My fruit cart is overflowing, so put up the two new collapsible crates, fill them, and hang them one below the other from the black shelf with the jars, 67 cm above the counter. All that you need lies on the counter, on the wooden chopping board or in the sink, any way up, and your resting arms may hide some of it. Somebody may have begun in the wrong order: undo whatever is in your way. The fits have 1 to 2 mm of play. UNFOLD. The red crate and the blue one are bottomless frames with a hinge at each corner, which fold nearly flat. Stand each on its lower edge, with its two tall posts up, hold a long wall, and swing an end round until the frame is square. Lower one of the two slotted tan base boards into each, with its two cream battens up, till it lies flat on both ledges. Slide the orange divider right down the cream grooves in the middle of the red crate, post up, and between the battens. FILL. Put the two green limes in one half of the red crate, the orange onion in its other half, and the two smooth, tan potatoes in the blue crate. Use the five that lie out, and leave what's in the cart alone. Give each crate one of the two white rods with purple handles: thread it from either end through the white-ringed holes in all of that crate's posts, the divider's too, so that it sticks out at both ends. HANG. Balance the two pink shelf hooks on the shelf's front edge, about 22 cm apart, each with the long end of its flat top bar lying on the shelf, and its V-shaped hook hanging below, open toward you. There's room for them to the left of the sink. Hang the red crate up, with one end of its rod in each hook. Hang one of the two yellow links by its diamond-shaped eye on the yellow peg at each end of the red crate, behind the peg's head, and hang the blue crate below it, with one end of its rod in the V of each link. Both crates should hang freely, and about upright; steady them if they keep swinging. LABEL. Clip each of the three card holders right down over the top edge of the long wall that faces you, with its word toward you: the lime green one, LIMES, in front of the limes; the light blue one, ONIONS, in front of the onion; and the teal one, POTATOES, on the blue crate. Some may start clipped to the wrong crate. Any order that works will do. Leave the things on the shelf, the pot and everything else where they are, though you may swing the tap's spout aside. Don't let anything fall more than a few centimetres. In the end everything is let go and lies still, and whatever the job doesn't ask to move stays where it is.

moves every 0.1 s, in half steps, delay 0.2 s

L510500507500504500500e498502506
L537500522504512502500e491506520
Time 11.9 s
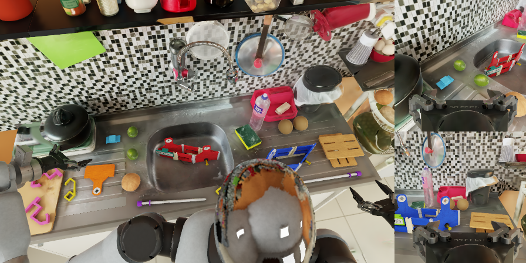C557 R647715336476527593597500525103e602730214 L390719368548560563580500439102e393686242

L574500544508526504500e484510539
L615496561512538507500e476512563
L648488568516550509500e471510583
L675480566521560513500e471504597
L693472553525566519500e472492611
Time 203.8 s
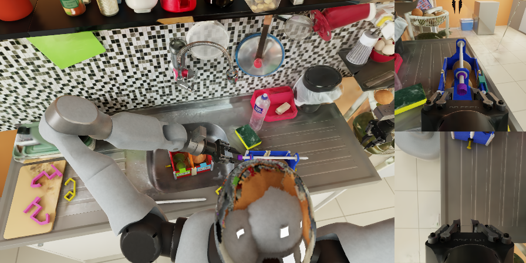C557 R658710368500600501483499599020e646614282 L544726365587550499498500400035e415626339

hold
L478488501
L456474502
L422472498498496504500
L400476490493494510500
L381490483489490517532
L373504479487486523532
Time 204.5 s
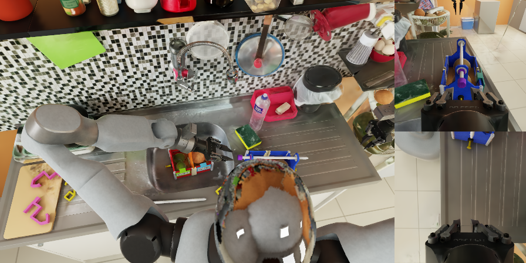C557 R658710368500600501483499599020e646614282 L532722365585552499500499400035e407625328

L369512475485484525523
L369512473484484527507
L369514475484482527500
L367516475484482527500
L365516474484482529500
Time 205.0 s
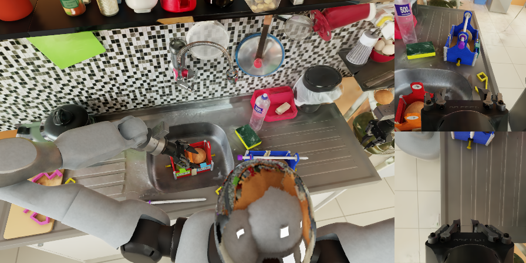C557 R658710368500600501483499599020e646614282 L499723360572569501514488402067e396620302

L363516478484482529500
L363516480484482529500
L363516478484482529500
L363516478484484529500
L361516478484482529500
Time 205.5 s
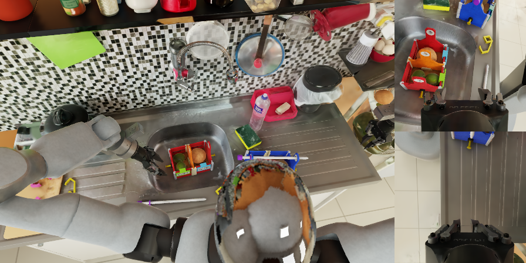C557 R658710368500600501483499599020e646614282 L465727353552585500533480408068e404605287

L361516478484482529500e526476497
L361516476484482529500e522482505
L361516476484482529500
L361514476484482529500
L361514476484482529500
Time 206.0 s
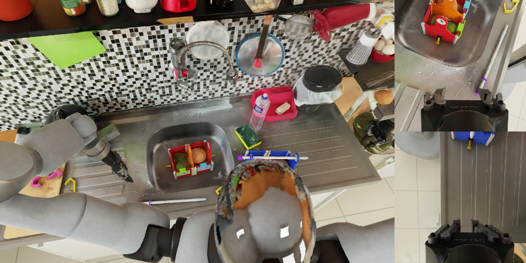C557 R658710368500600501483499599020e646614282 L431731347529595493551478417068e412598287

L361514476482482529500
L361514474482482529500
L359514476484482529500
L359514474484482529500
L359514474484482529500
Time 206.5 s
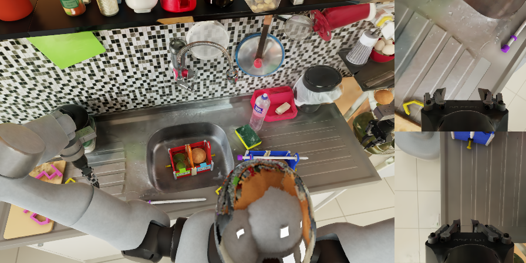C557 R658710368500600501483499599020e646614282 L396735341506598481568482429068e415597296

L359514476484482529500
L359514476484482531500e496534574
L359512476484484531500e498542580
L361510474482484529500
L387510478487486523500
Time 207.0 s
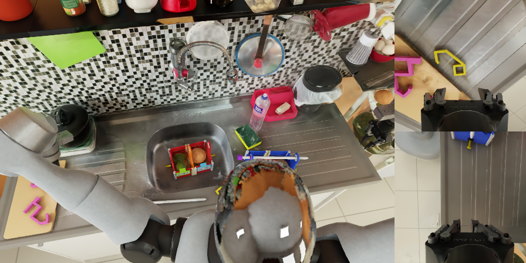C557 R658710368500600501483499599020e646614282 L362738334485593467581493442068e413604311

L415506487491490518500
L456502498497494510500e504520532
L484500499e509506521
L494496498
L496500496
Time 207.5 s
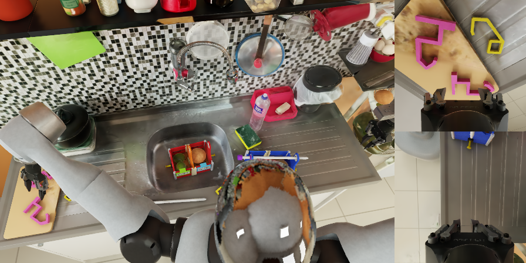C557 R658710368500600501483499599020e646614282 L341740331475587458587501451068e411613322

hold
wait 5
L495522490
L491544479498500498500
L493554474
L491550481e491532522
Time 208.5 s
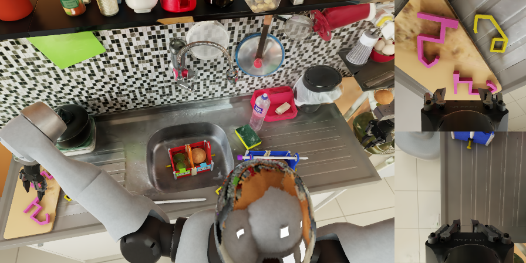C557 R658710368500600501483499599020e646614282 L340743329475587457587501451068e411614323

L491538487e501524526
L491528483
L494514492500498500468
L500506498500498500468
L500500504500498500477
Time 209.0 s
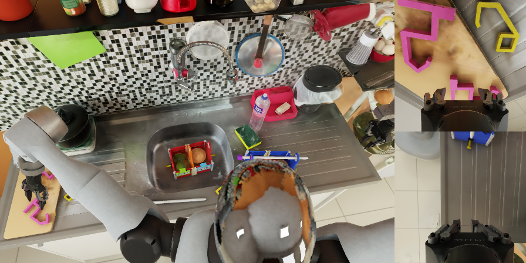C557 R658710368500600501483499599020e646614282 L338753324475587456587500451064e408620326

L502500502500500500489
L502500502500500500489
L504500502500500500489
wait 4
L500472500
L500444500
L514414509510508501490
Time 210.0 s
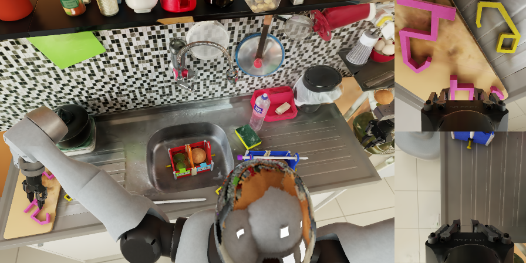C557 R658710368500600501483499599020e646614282 L338752324476587456587500451048e409619325

L531402512518514499490
L557394515526522499490
L573396518532530500490
L585396519536532498490
L587400519536532496490
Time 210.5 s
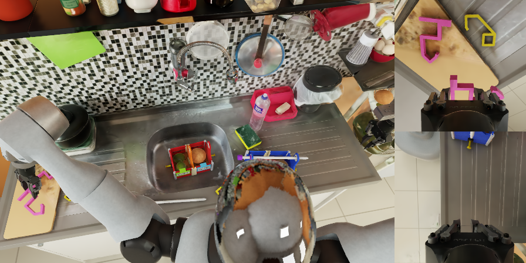C557 R658710368500600501483499599020e646614282 L344728330470592474580509441048e422599312

L587400521538532496490
L587398525538532498490
L585398525538534498490
L583398527538534498490e558512323
L581396529540532498490e538536318
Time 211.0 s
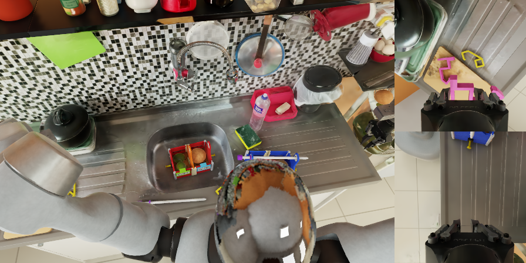C557 R658710368500600501483499599020e646614282 L365700337469594516559532426048e446581276

L584392535542534498490
L580390533540534500490
L578390532540534500490e500584360
L580390533540534500490e474600364
L582386537542534500490
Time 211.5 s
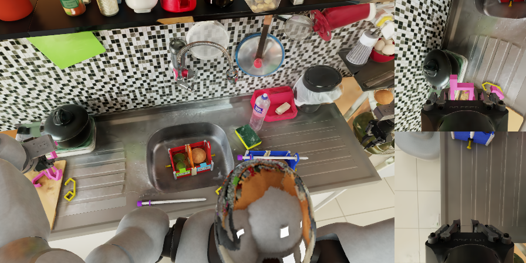C557 R658710368500600501483499599020e646614282 L386673345481581555537558427048e457590237

L580386535540534500490
L578386530540534500490e444594431
L574384530540534500490e419604439
L578380532542534500490
L578380532540534500490
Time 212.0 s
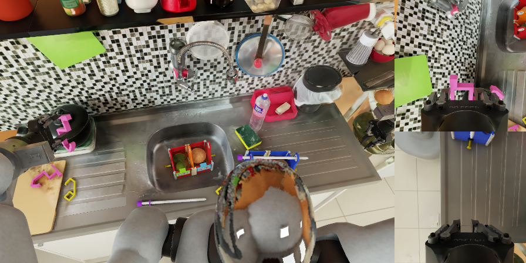C557 R658710368500600501483499599020e646614282 L407645354503557582518581444048e449612214

L578382530540534500490e406574497
L576382530540534500490e391576510
L581380529542534500490
L577384528542534500490
L577386526540534500490
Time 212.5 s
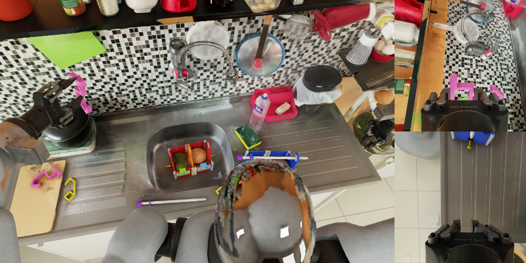C557 R658710368500600501483499599020e646614282 L427615362530525592505596473048e428630211

L559408521530526500490e417528553
L545430517524520499490e425528552
L522460507514510499490
L506486500
L498496498
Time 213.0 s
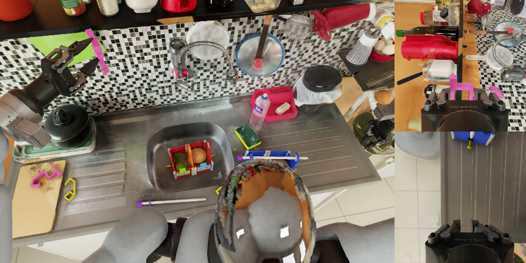C557 R658710368500600501483499599020e646614282 L443593368551500586502600499048e410636222

L498496500
L498496500
L498498500
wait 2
L496502506502518500490
L491504512502536498490
L481508517500538496490e406550601
L481502515502532496490e414562603
L490494507504518498490
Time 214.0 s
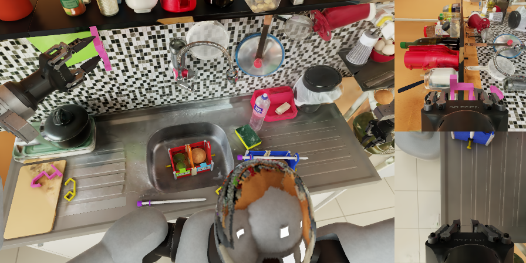C557 R658710368500600501483499599020e646614282 L444594369565499576501600500048e402638230

L492494502
L498496498
hold
hold
hold
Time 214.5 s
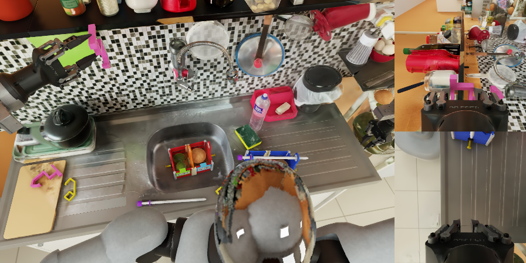C557 R658710368500600501483499599020e646614282 L441593370573498569502600501048e392645243

hold
L499500516500502500490
L496502532498504502490
L494502544e464526570
L489498547e462540576
L491492546
L489494545
L492504534e483528547
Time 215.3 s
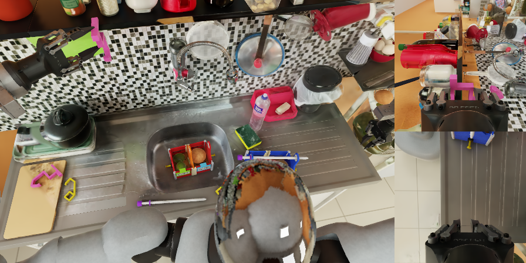C557 R658710368500600501483499599020e646614282 L441594379574499567501600500048e386649254

L495512518e486538535
L498506506500500498517
L498506504500500498517
L500504502500500500514
hold
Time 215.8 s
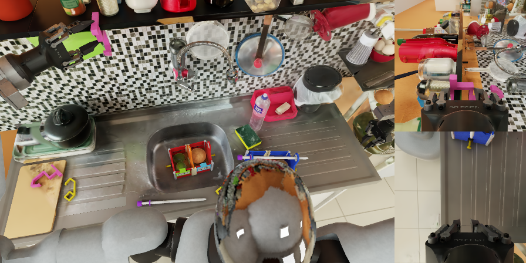C557 R658710368500600501483499599020e646614282 L439595385574498567502600501055e383653263

hold
L502504502
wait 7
L483500483
L464500466
L447500441500496502500
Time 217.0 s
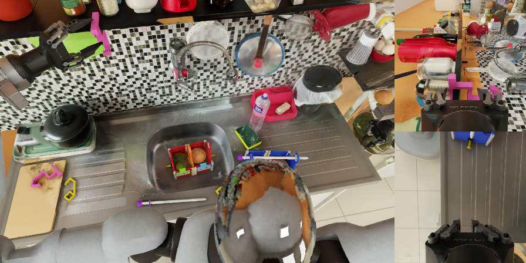C557 R658710368500600501483499599020e646614282 L439596385574499567501600500064e383654262

L442504427498494506500e506536462
L446534423495486522500e510542457
L452560427492480534500
L453588439489474545470
L455602453487472549470e528518435
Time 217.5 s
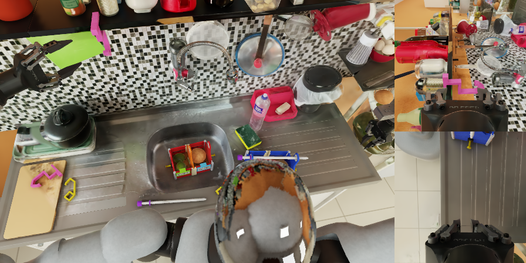C557 R658710368500600501483499599020e646614282 L427602369569510572490599496064e386659252

L456612465485474549478e525524445
L453614473487474547494
L451620479487474545500
L455620481485476545500
L457620488486478543500
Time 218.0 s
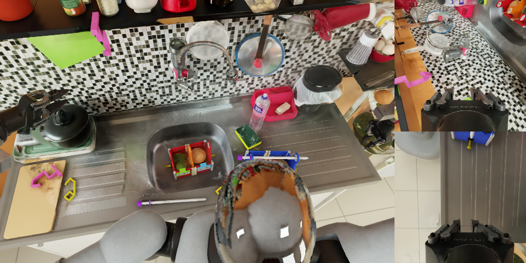C557 R658710368500600501483499599020e646614282 L412630360537542583453585477034e394663235

L457622490486478543500
L457622490488480541500e537530456
L459622490488480539500e539528456
L459624490486480537500
L462622494486482535500
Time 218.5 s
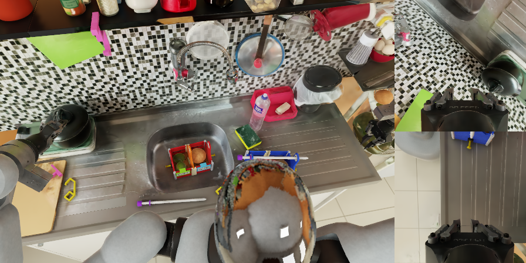C557 R658710368500600501483499599020e646614282 L397660357497559581432558455034e401671225

L462622494488484533500
L460622494490484532500e534528472
L462624496490484530500e532508470
L462628492486486527500
L464628494489488523500
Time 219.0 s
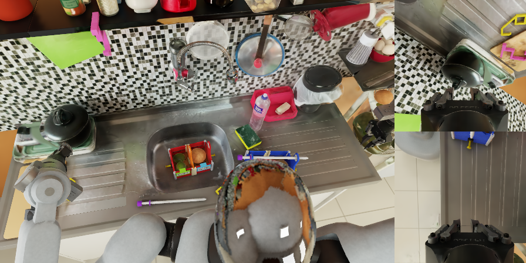C557 R658710368500600501483499599020e646614282 L382690356462560571428529437034e408680219

L460628492491486522500
L461630490491488518500e488478507
L458630492491490516500e473472519
L447630483491490514500
L447630481493490512500
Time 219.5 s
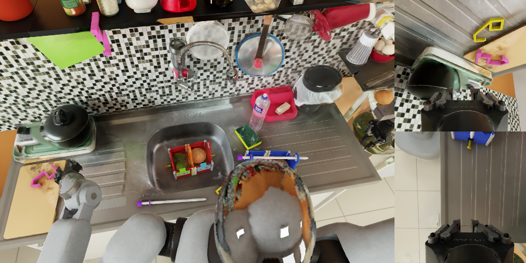C557 R658710368500600501483499599020e646614282 L370720354440553560432507427034e409680218

L455604481496492506500
L467580486496496502500e481498521
L478538491e487492513
L488516493
L496502498
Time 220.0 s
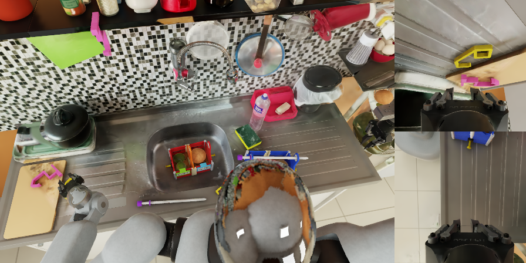C557 R658710368500600501483499599020e646614282 L361744352433550555436500423034e403679224

L496500498
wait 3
L481514511
L467528524500498500500
L460534530
L462532526
L469526520
